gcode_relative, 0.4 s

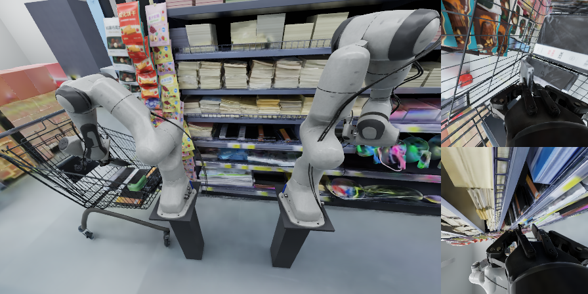R 322 -434 165, 62 71 -35, -23 -26 -94, 35. L 263 892 -7, 58 1 -81, -80 -15 -58, 14. Camera -526 -7 689, 80 11 -58, 10 -99 -6

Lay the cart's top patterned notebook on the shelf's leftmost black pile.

T1 G91 G1 X0.0 Y0.0 Z0.0 A0.0 B0.0 C0.0 S35.1
T2 G91 G1 X0.7 Y-9.1 Z88.3 A1.9 B5.4 C-6.5 S0.0
